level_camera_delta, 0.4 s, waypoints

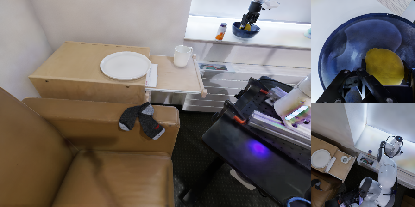R 644 365 1096, 0 100 -4, -88 -2 -48, 62. Camera 417, 4 72 69, 100 -5 0

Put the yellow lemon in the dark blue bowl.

R504511516505497499460
